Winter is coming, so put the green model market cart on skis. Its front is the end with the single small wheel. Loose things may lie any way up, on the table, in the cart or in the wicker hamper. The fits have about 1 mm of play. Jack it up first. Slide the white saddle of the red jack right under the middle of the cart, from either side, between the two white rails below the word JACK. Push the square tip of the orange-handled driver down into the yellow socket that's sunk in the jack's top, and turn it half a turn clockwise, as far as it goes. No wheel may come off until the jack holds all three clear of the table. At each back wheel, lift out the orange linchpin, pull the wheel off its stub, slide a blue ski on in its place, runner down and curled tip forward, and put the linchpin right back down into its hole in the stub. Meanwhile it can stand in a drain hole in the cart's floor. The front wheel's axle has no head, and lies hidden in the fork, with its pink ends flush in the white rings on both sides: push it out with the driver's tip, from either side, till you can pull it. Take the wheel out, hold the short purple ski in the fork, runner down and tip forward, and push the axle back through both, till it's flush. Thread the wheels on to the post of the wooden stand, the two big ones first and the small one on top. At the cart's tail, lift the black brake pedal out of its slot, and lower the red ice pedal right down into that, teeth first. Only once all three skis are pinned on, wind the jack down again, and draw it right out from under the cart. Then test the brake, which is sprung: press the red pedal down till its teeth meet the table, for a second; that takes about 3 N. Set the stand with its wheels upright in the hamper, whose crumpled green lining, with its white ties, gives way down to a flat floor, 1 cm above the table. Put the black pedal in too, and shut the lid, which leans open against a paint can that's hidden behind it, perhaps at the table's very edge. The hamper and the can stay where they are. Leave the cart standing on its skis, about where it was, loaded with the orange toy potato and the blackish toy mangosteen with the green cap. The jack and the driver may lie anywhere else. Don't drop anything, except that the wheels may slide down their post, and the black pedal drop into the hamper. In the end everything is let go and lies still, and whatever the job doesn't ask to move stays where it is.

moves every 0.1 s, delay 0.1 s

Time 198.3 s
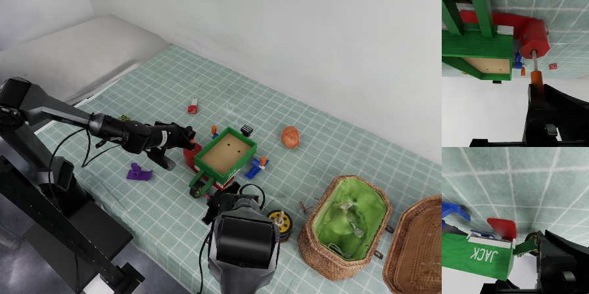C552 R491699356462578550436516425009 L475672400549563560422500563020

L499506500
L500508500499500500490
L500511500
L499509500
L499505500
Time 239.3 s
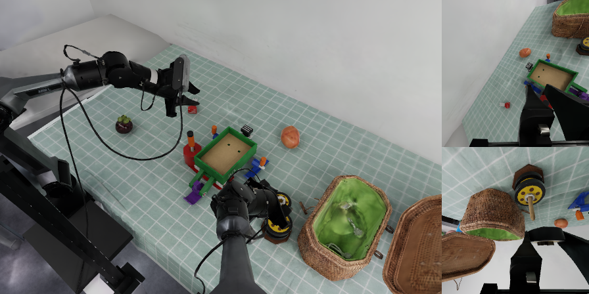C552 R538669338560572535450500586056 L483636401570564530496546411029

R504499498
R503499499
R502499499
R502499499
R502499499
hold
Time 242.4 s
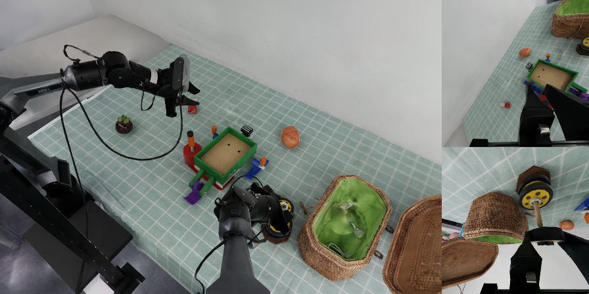C552 R540673337560572534451500587056 L483636401570564530496546411029

R500506499
R500509499
R500511499
R500508500
R499506500
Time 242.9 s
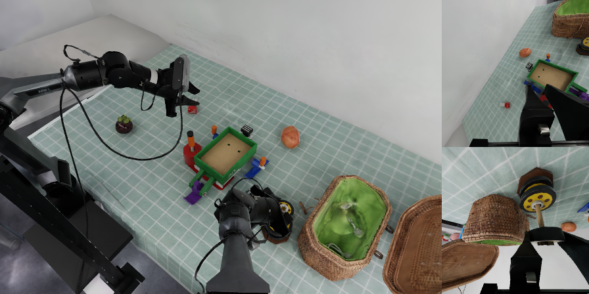C552 R540676336561572533452501588056 L483636401570564530496546411029

R499502500
R499502499
hold
hold
hold
hold
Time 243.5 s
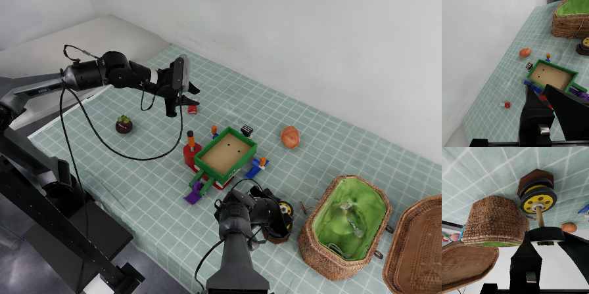C552 R540677336561572533452500588056 L483636401570564530496546411029

R500501500500499500514
R500500500500499500513
R500500500500500500509
hold
R501499499
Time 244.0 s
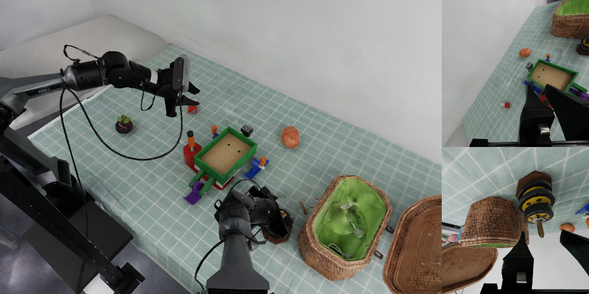C552 R540677337560572534451500587068 L483636401570564530496546411029

R501499499
R494489494
R487480489499501499500
R486478485503510506500
R488480484508519513500
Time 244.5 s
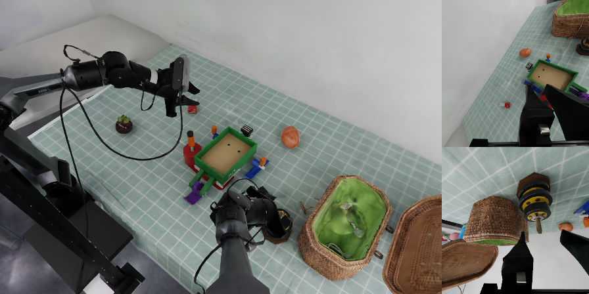C552 R537674335561572534451500587068 L483636401570564530496546411029

R492488488515530523494
R494494491520537530494
R497496496524543534488
R499495499525545535491
R501495501526546535486
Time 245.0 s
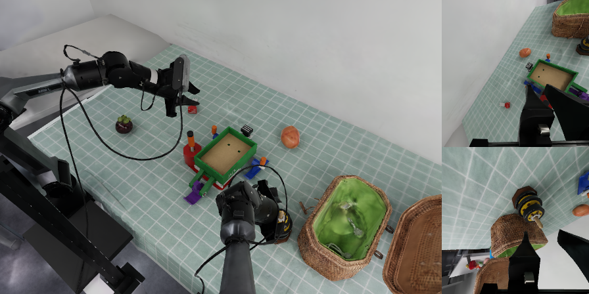C552 R536670331548584525499472596056 L483636401570564530496546411029

R502495503527546534489
R502498503526547534486
R501500502526547534490
R501501503525547534495
R500502504525548533500
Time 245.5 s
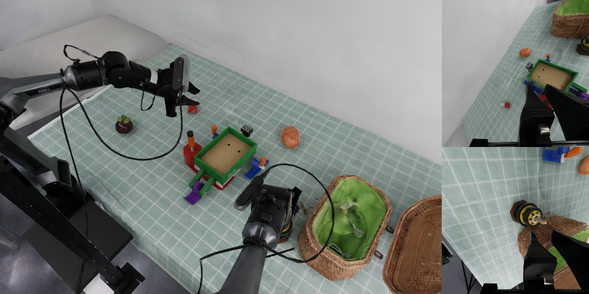C552 R537672329524593528572463559035 L483636401570564530496546411029

R501502506524547532500
R502500507523546531500
R504499510519538525500
R506498511516530519500
R505497509511518510500
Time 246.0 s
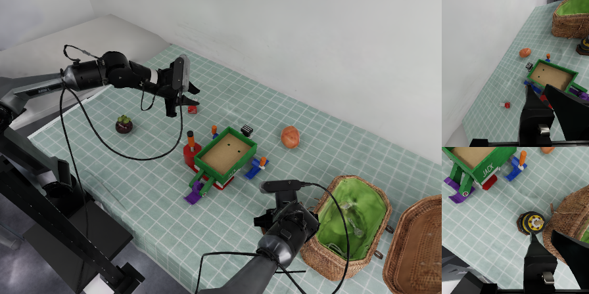C552 R538674329508590544600493497035 L483636401570564530496546411029

R504498506506510505500
R503498504503505502500
R503498503502503501500
R503498503502502500500
R503498503502502500500
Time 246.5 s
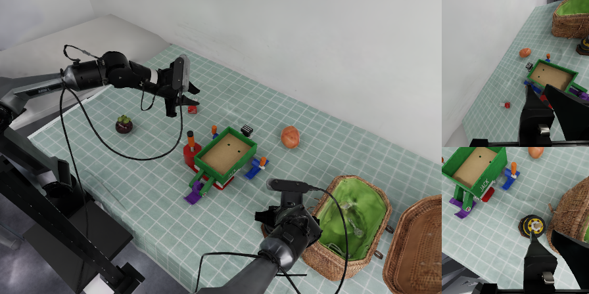C552 R538674330507588548599500487035 L483636401570564530496546411029

R503499503
R502499502
hold
hold
hold
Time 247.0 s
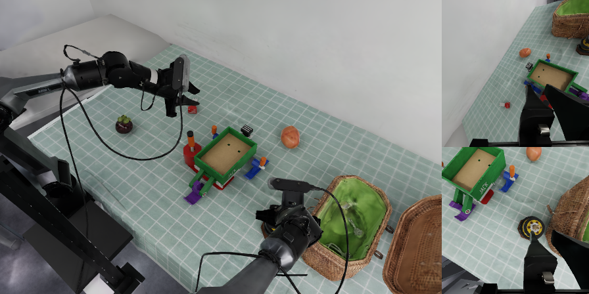C552 R539673331508587549599500485035 L483636401570564530496546411029

R501510506
R501519512501499500500
R501525515
R500526516
R499516511
R498507506
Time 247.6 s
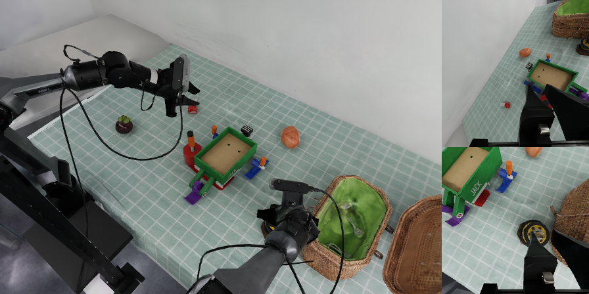C552 R540681335508586550599501483035 L483636401570564530496546411029

R497502503
R497502501
R496501501
R497501500
R498501500
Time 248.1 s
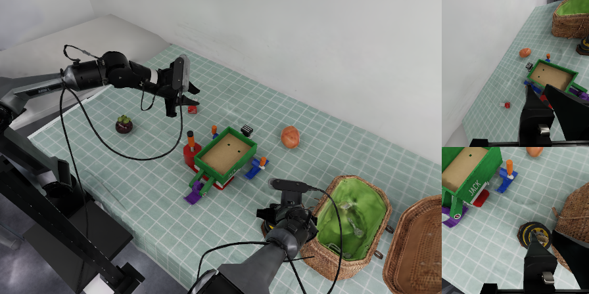C552 R540682337508586550599500484035 L483636401570564530496546411029

hold
hold
hold
hold
R500500500500500501471
R500500500500500501471
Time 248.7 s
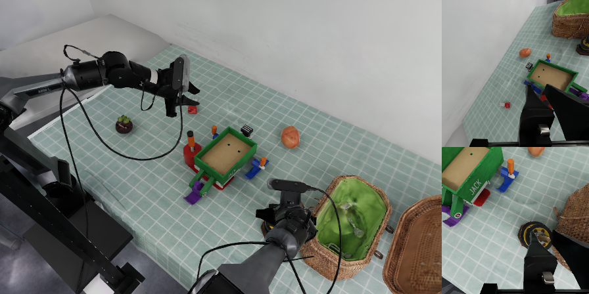C552 R540682337507586550599500485027 L483636401570564530496546411029

R500500500500500501486
hold
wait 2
R501487500
R502474500500501501491
R506453503503503500491
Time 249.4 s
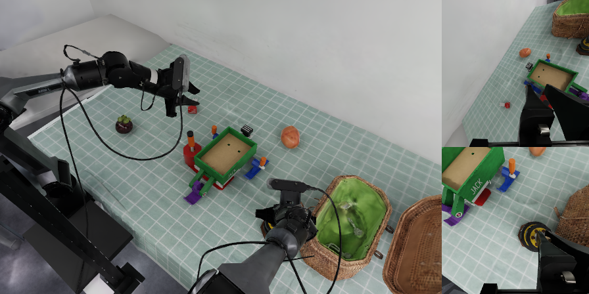C552 R539682336505587549599502486010 L483636401570564530496546411029

R512436507506505497491
R519422508509507495491
R522416505510509494491
R521414498510510493491
R520414494510511492491
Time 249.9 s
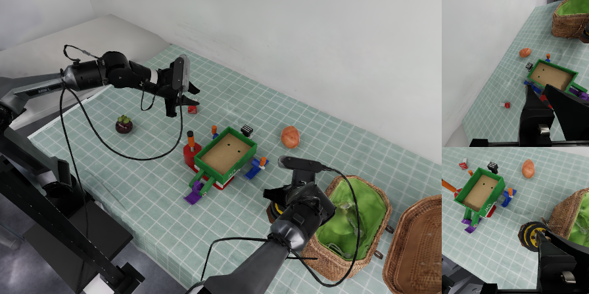C552 R543659339508584553598504480010 L483636401570564530496546411029

R520414489511512491491
R519414486511513491491
R521414482511515490491
R522414479511516489491
R535428478509520490491
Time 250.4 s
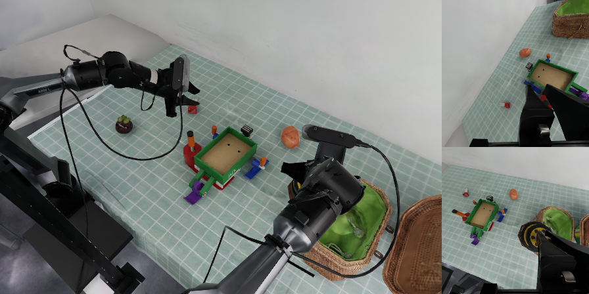C552 R551629335522578559594500465010 L483636401570564530496546411029

R546441479507523491491
R554481485501523497491
R556516491497521502491
R548542493494518506491
R541552494493516507491
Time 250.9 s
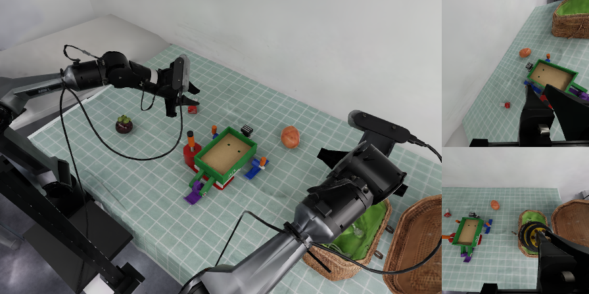C552 R568622329537578550581499442010 L483636401570564530496546411029

R530552492494513505491
R523550491495511504491
R516538492498508500491
R513528494500506497491
R511509497502504495491
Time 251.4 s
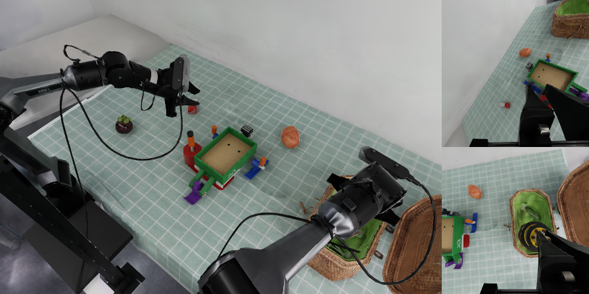C552 R575648326529589534572503431010 L483636401570564530496546411029

R511495499503503493491
R510487500503503493491
R510486500503502493491
R508486500503502493491
R508486500503501493491
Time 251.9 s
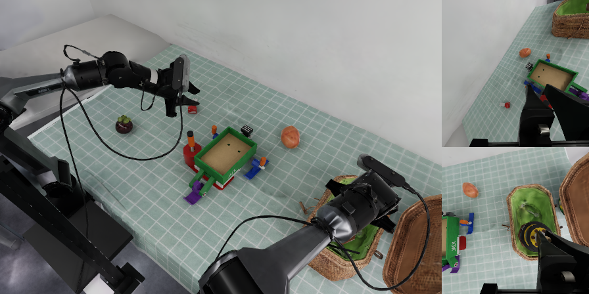C552 R575652326530589534571503429010 L483636401570564530496546411029

R507487499502501494491
R504490499501501496491
R502493499
R502495500
R501496501
